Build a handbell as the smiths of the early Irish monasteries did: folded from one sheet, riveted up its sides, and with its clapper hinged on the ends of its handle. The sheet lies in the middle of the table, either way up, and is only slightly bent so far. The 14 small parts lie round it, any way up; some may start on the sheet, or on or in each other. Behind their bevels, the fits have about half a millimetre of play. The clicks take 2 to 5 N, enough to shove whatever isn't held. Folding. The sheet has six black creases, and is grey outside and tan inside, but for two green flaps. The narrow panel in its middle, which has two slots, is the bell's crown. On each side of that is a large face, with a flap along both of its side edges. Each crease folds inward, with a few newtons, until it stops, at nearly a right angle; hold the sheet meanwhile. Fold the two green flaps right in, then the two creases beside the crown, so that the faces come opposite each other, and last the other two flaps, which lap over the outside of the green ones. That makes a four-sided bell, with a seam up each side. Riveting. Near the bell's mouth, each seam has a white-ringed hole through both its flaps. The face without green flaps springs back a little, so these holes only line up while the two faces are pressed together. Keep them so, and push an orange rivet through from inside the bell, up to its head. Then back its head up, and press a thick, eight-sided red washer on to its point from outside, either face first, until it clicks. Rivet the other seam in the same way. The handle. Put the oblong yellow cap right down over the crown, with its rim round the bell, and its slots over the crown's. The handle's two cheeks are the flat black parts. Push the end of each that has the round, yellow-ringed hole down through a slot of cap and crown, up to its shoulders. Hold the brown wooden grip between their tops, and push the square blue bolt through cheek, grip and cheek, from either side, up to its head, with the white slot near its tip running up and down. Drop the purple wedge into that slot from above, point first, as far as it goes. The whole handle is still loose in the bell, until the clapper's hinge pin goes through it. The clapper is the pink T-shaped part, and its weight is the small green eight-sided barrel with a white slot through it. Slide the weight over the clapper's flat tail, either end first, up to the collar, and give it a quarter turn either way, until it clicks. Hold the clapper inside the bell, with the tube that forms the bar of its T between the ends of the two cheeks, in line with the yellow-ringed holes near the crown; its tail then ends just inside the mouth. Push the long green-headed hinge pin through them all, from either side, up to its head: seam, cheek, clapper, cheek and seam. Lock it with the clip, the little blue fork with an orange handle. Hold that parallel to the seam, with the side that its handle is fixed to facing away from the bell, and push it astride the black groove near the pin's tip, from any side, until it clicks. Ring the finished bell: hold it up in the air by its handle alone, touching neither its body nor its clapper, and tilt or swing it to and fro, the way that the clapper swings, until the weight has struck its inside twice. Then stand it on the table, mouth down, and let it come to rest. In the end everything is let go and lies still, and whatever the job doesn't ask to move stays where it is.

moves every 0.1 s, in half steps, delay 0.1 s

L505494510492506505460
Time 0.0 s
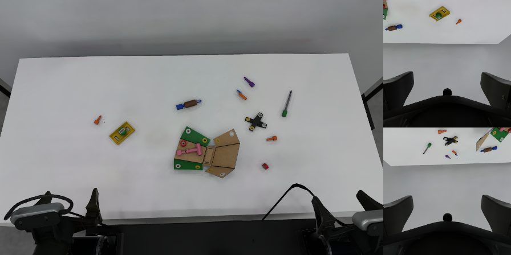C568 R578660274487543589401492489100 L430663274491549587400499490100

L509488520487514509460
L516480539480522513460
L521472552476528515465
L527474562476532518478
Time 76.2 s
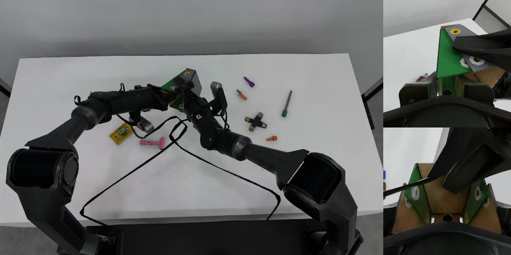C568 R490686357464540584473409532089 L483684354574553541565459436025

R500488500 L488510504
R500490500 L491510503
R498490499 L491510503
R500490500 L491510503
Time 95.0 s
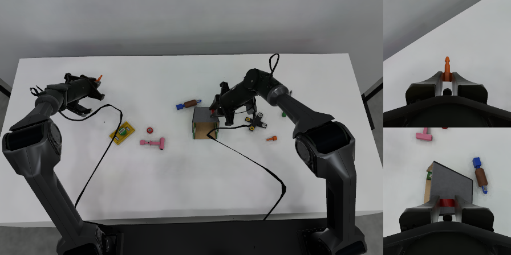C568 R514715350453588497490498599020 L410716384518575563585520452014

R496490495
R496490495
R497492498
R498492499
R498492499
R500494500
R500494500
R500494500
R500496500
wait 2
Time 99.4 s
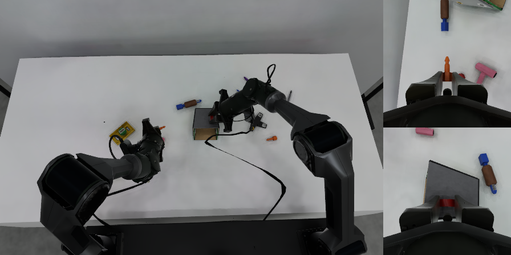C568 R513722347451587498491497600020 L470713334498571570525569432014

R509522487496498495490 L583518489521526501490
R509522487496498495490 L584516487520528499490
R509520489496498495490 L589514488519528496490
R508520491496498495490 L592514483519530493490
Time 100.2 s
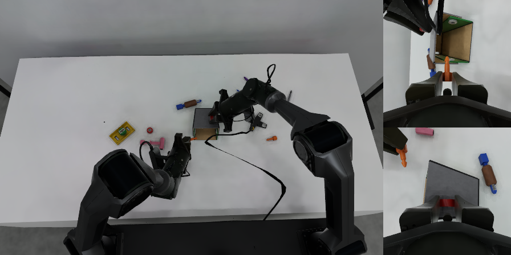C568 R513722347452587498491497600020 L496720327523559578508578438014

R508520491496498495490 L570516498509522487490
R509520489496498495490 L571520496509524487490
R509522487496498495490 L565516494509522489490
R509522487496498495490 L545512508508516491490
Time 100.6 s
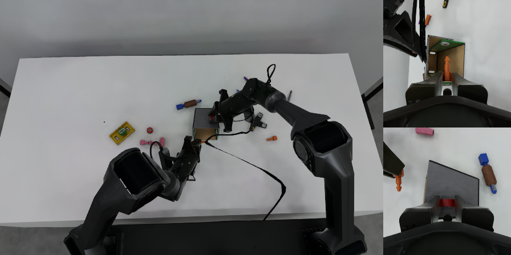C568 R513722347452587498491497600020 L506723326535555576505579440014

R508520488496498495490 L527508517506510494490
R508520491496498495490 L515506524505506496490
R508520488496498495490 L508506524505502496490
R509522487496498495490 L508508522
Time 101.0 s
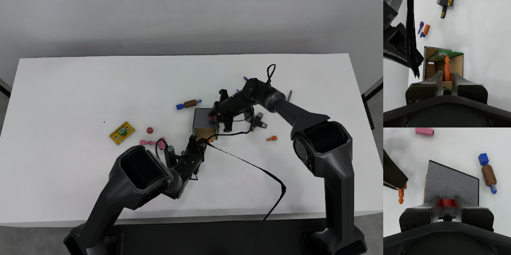C568 R513722347452587498491497600020 L508725328538554575505580440014

R509522487496498495490 L507510519
R508520488496498495490 L508508517
R509520489496498495490 L508508517
R509520489496498495490 L509506513
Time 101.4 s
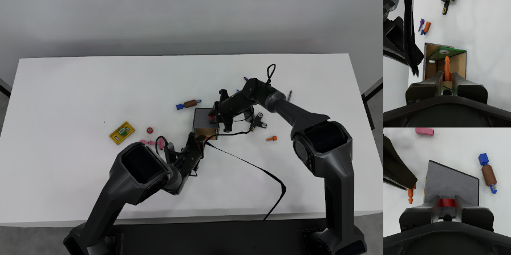C568 R514722347452587498491497600020 L508726331538553576505580441014

R508520488496498495490 L507504507
R508520488496498495490 L508502503
R508520488496498495490 L507502500
R509522487496498495490 L507504500
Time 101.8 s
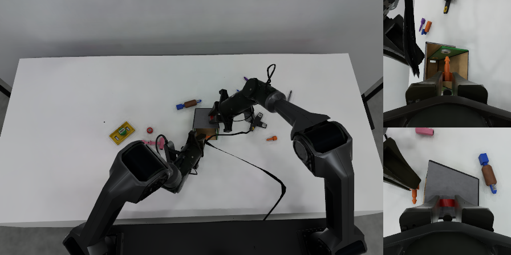C568 R514722347452587498491497600020 L508726332538553576505581441014

R509522487496498495490 L509502501
R508520488496498495490 L507502500
R506520490496498495490 L506498502
R508520488496498495490 L504498500
R509522487495498497490 L502496501
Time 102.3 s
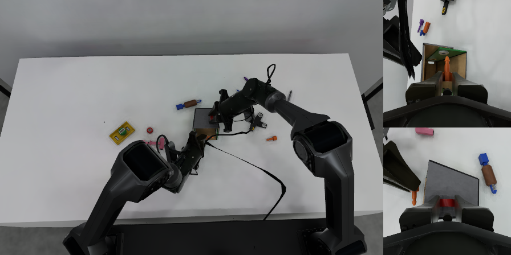C568 R514722347452587498491497600020 L509727332539553575505580441014

R509522487495498497490
R508520488496498495490
R508520488496498495490
R508520488496498495490
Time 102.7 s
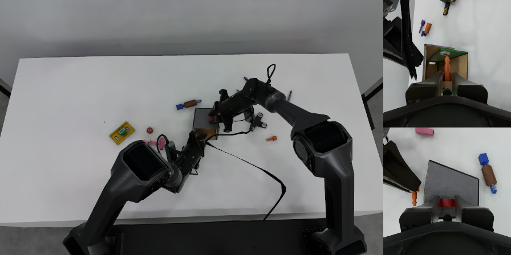C568 R514722347452587498491497600020 L509727333539552576505581441014

R508520488496498495490 L503508514
R508520488496498495490 L506516528
R508522488495498497490 L506518535
R509522487495498497490 L502520534
R509522487496498495490 L498518525
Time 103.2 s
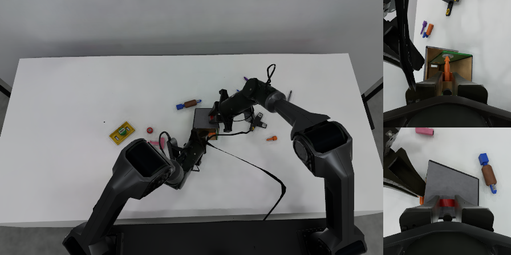C568 R514722347452588498491497600020 L511728337540550576507582443014

R509522487496498495490 L496518517
R508520488496498495490 L496514509
R506520490496498495490 L495510504
R506518490496498495490 L496508500
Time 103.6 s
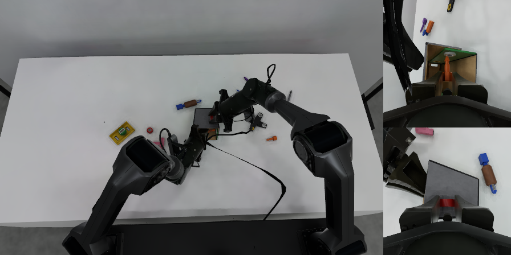C568 R514722347452588498491497600020 L511729340540551576507582442014

R508520488495498497490 L496508500
R509522487495498497490 L501508498
R509522487496498495490 L504508498
R509522487496498495490 L507506500
R508520488496498495490 L510504499
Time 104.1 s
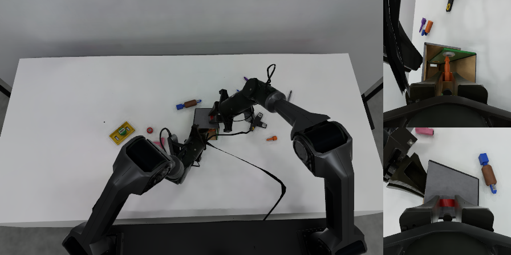C568 R514722347452588498491497600020 L511730340540551576506581442014

R506518490496498495490 L511504498
R506520490496498495490 L511502498
R509520487495498497490 L516502498
R509522487495498497490 L519502500
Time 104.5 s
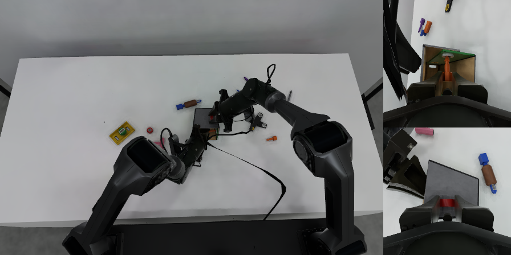C568 R514723347452588498491497600020 L511730340539552576506581442014

R509522487496498495490 L526500500
R508520488496498495490 L527502503
R508520488495498497490 L527502503
R508520488495498497490 L521502501
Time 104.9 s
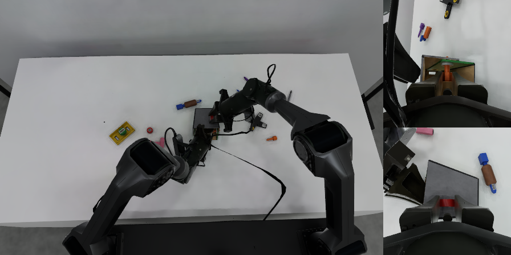C568 R514723348452588499491497600020 L516730340541551575505581442014

R508520488496498495490 L513502501
R508520488496498495490 L514496500500502500490
R507520485495498497490 L517490499503504499490
R509522487495498497490 L516490498
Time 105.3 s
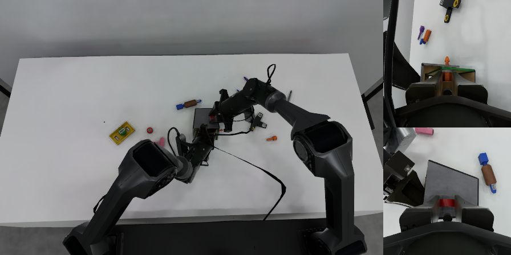C568 R514723348452588499491497600020 L518730340540552576505581442014

R508520488496498495490 L513492499
R508520488496498495490 L513492499
R508520488495498497490 L513492499
R506520487495498497490 L513492499
R508520488496498495490 L514492500
R507520485496498495490 L513492499
R507520485495498497490 L512492500
R506520487495498497490 L510492499
R505518489496498495490 L510494499
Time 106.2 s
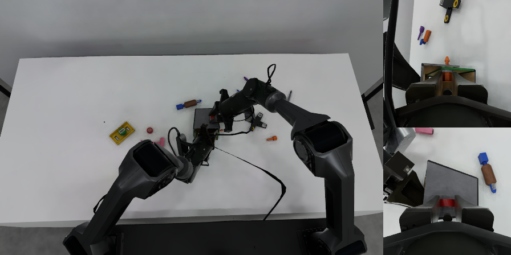C568 R514723348452588499491497600020 L518730340540552576505581442014

R506520487495498497490 L507494500
R507520485495498497490 L506494499
R505520484495498497490 L504494500
R504520486495498497490 L504494500
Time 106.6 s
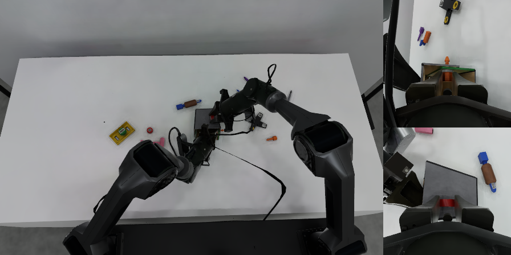C568 R514723348452588499491497600020 L519730340541552575504581442014

R504520486495498497490 L502496501
R503518488495498497490 L502496501
R504520486495498497490 L502496501
R504520486495498497490 L502496501
R504520486495498497490 L502496501
R504520486495498497490 L502496501
R504520486495498497490
R505520484495498497490
R504520486495498497490
R504520486495498497490
R504518486495498497490
R503520485495498497490
R503520485495498497490 L501502503500496500490
R504520486495498497490 L501508503498492499490
R504520486495498497490 L502510504497490501490
R503520485495498497490 L501514506497488501490
R497502491498498499490 L497512505497490501490
R489484495501498503490 L493512503497492501490
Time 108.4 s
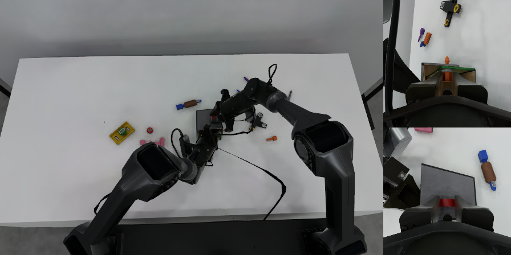C568 R515723348452588499492497600020 L521730340539551577506581442014

R489466495 L491512503496494502490
R490448494 L488512504496496502490
R493424496 L485512505496496502490
R494402501 L481512507496494502490
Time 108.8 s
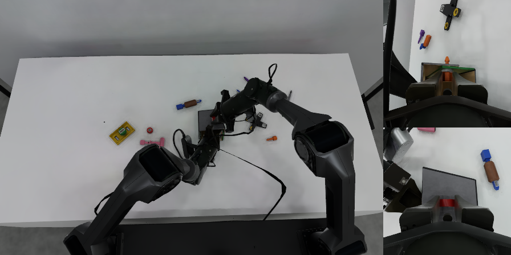C568 R515722345454588495490501600020 L522730339539551577507581442014

R519398507507498504490 L480514506496494502490
R545402515512498508490 L481514504496494502490
R540422519512500508490 L483514501496496502490
R544468521512500508490 L486512500
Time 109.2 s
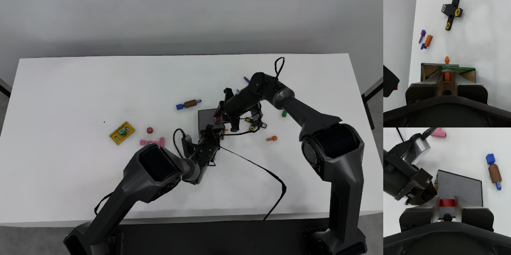C568 R519714343454588492488503599020 L522730340539551577507582443014

R541506521510500506490 L489512498
R540522523510500506490 L493512496
R538532529512502508490 L494510494
R537538531515504507490 L496508495
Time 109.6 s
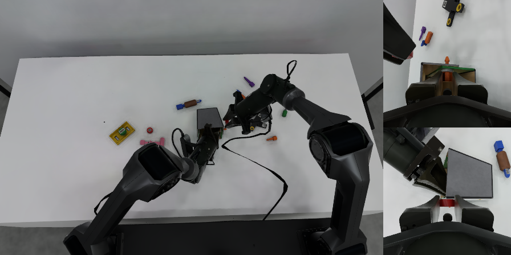C568 R527719341454588488484505599020 L521730341538551577508581442014

R534536529515504507490 L496508495
R526536526514506504490 L496508495
R517532525514506504490 L496508495
R513526525514506504490 L496506495
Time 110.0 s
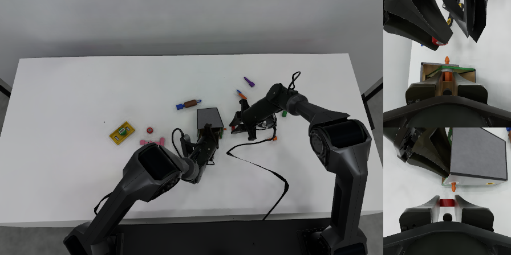C568 R533731340454588489484504599020 L521730341538551577508581442014

R509516527514506504490 L498506496
R506498532514506504490 L498506496
R493484533512506503490 L498506496
R483476534512506503490 L498506496
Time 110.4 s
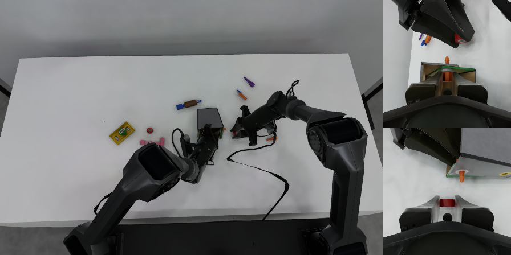C568 R534737338454588489483504599020 L521730341538551577508581442014

R477474533512506503490 L499504497
R474474533514506504490 L499504497
R471472534514506504490 L499504497
R473472535512508503490 L499504497
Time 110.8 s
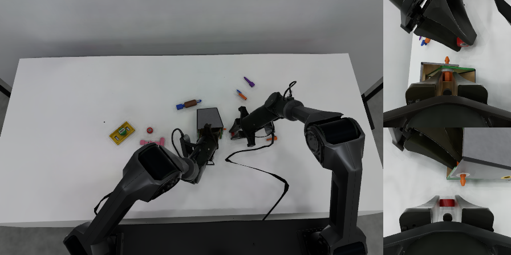C568 R532738338454588489483503598020 L521730341538551577508581442014

R474472533512508503490 L499504497
R476472534512508503490 L499504497
R482470536512506503490 L499504497
R488470537511506505490
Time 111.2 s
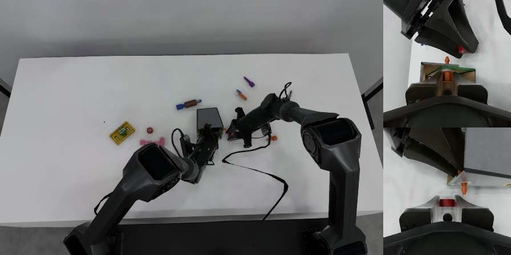C568 R530739337454588489483503598020 L521730341538551577508581442014

R490470538513508506490
R491468540513506506490
R491468540513506506490
R492470535512506503490
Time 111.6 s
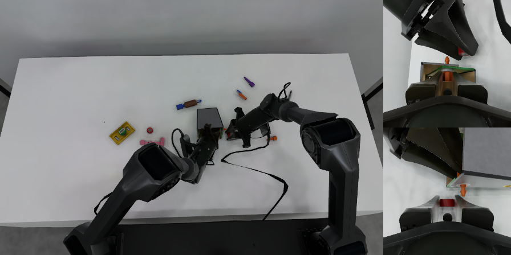C568 R529738338454588490484503599020 L521730341538551577508581442014

R494476525511504502490
R497484515506502502490
R500494507
hold
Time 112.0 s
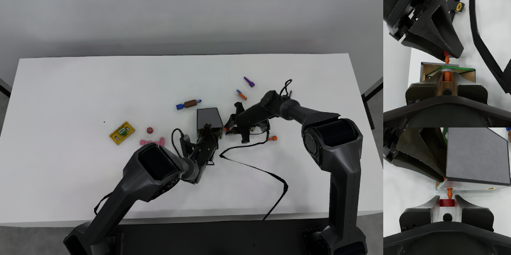C568 R528735342452588495486498599020 L521730341538551577508581442014

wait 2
R500500500
R502498501500496500490
hold
R502500501497494501490
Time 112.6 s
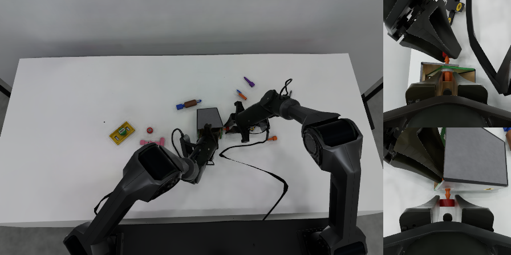C568 R528735342452588496486497599020 L521730341538551577508581442014

R504502498497492501490
R505504496496492500490
R505506496497494498490
R506506494
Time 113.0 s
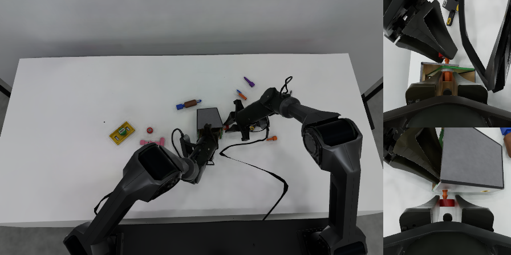C568 R528734343452587495483497599020 L521730341538551577508581442014

R497506493
R491506492
R491506492
R488506492
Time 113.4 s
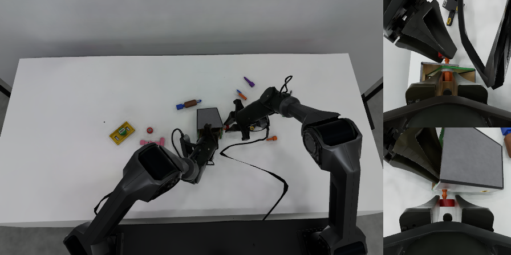C568 R528734343452588495483497598020 L521730341537551577508581442014

R482506491
R479504489497498501490
R475504484496496502490
R478504486
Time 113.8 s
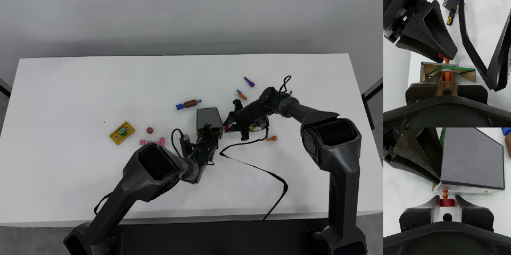C568 R527734343453588494482497598020 L520730341537551578509581442014

R483504489
R492504495
R493504493
R493504493
R493504493
R494504494
R494504494
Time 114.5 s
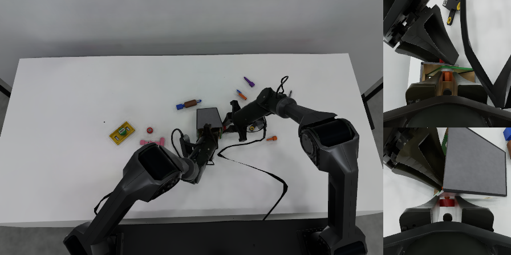C568 R525734342452587493482497598020 L520730341537551578509581442014

R498504496
R500504496
R502502497
R502504497
R502504497
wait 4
R498500496 L504496500503502499490
R494498494499500502490 L509492501
R494498494 L509492501
R491498492498498503490 L513490499503504499490
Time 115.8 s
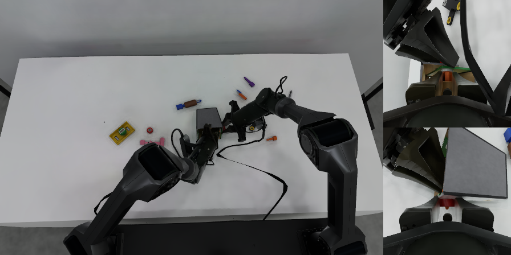C568 R524734342452587493482498598020 L520730341537551578508581443014

R488496490 L517488499504506498490
R484494488 L520484499504506498490
R481492485495498504490 L524482496505506496490
R483492486 L524484496505506496490
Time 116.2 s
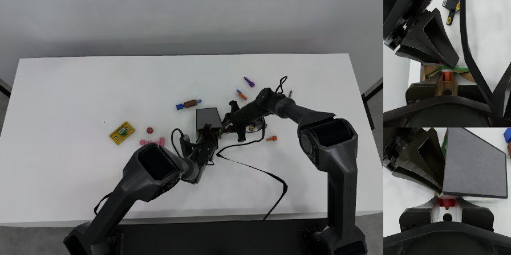C568 R524734342451587493482498598020 L520730341537551578508582443014

R483492486 L523484498504506498490
R483492486 L523484498504506498490
R483492486 L523484498504506498490
R484494488 L523484498505506496490
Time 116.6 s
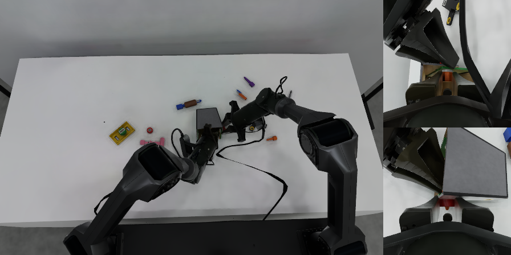C568 R524734342451587492483499599020 L520730341537551578508582443014

R484494488 L523482498505506496490
R486494489 L523484498504506498490
R488494490 L521484497504506498490
R488494490 L521484497504506498490
R488494490 L523484498505506496490
R488494490 L523484498505506496490
R488494490 L523484498505506496490
R488494490 L523484498505506496490
R488494490 L523484498505506496490
R488494490 L523484498505506496490
R488494490 L523484498505506496490
R488494490 L523484498505506496490
R489496491 L523484498505506496490
R499500497500498500490 L514490500502504497490
R511504505502498497490 L506496502501500498490
R509504504 L503498502500500500490
R508502503 L499502502498498499490
R508502503502500497514
R508504503502500497509
R508504503502498497506
R509502508
R507502507
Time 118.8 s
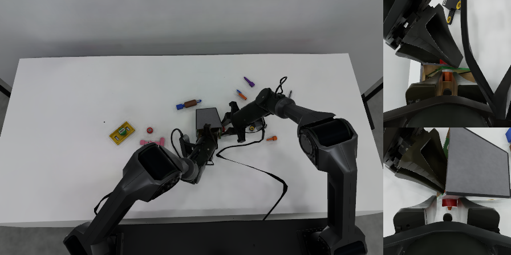C568 R524734341451587491483500598029 L520730341537551578508582443014

R507502507
R506502509
R506502509
R520484510 L502498501500500500514
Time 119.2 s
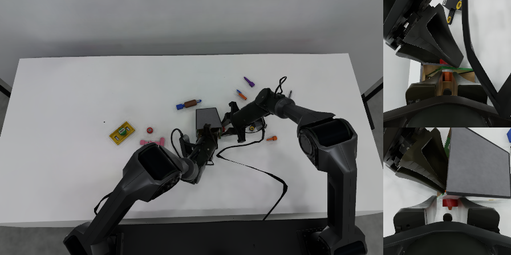C568 R524734341451587491482500598029 L520730341537551578508582443014

R533468512 L502498501500500500508
R562470511503502495500 L501498503500500500505
R586476510504504491500 L501492506
R581490511502506489500 L501492506
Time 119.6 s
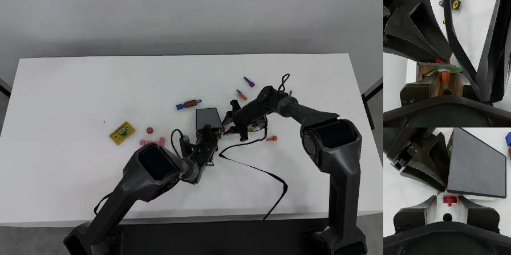C568 R527730341453588491479499598029 L520731340537553577507581441023

R587496508501504487500 L502488494
R592496505501502487500 L503484485
R605492503501504484500 L503480476
R585494505501504487500 L501480479
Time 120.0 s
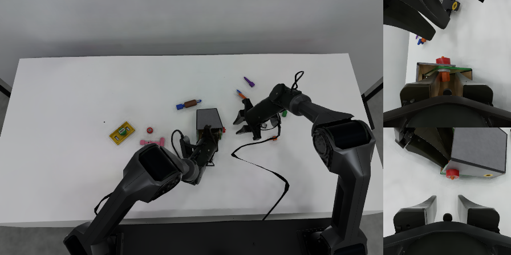C568 R538729341458591492479499598029 L520731339537553576507580441023

R587494501501504487500 L500478481
R592494497501504487500 L497474482507500497500
R604494493501504484500 L497472479507500497500
R586496496501504487500 L497472486507498497500
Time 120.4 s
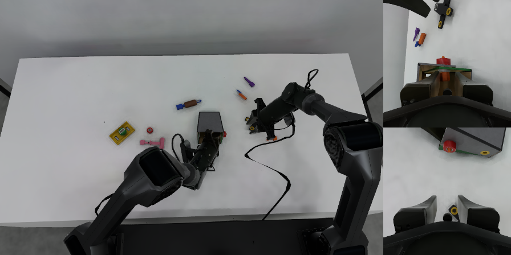C568 R552728341466594492478500597029 L521731334537554575505580440023

R585496493500504486500 L486460489508498503512
R591496487500504486500 L474448488510498506512
R602496485499504483500 L465440487513498513506
R583498489500504486500 L474450495512498508500
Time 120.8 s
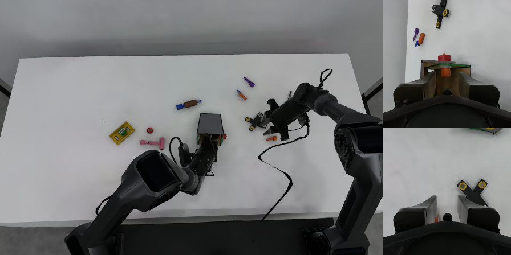C568 R562728339472596492477501597029 L518728330535555575502580440034

R563510491499504490500 L463444491511498512500
R551520490500506493500 L451436483513500518500
R550530489500506493500 L440430476514500523500
R543524496503506492500 L433432471513500525500
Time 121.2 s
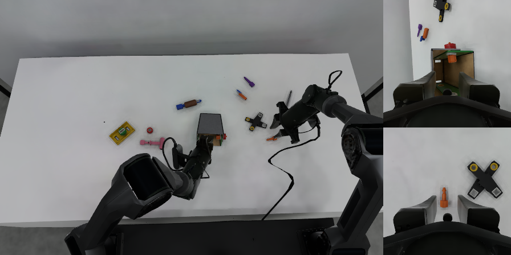C568 R570729336477597490477504597029 L512722327531556577493582443034

R534516503503504495500 L430438469512500526500
R526510505502504497500 L428440468512500526500
R523506505 L425446469512500526500
R521506504 L422450469509502527500
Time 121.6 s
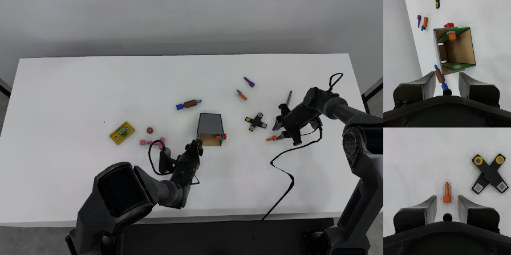C568 R572731336479597491476504597029 L502714320523557578479582446034

R521506504501506498500 L421454468509502527500
R518506505 L418460469508502529500
R512504503 L415466469508504531500
R506502502 L420470473508504529500
